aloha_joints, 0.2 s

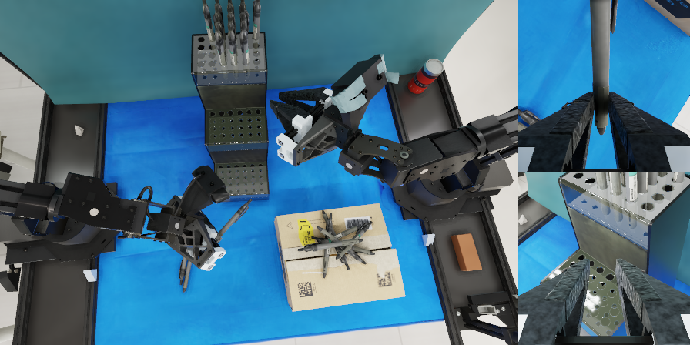R joints 12 -13 16 -76 60 94, 95 -45 368, 72 64 -27, 63 -76 -13, 19. L joints -14 -11 31 0 42 -51, -94 102 175, -12 -44 -89, -78 -52 36, 8. Camera -146 18 779, 29 -3 -96, -11 -99 0
[-0.253, -0.192, 0.540, -0.008, 0.741, -0.885, 0.15, 0.206, -0.224, 0.282, -1.332, 1.054, 1.636, 0.34]

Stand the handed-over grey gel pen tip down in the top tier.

[-0.203, -0.271, 0.515, 0.000, 0.697, -0.707, 0.00, 0.289, -0.192, 0.294, -1.397, 1.116, 1.721, 0.41]
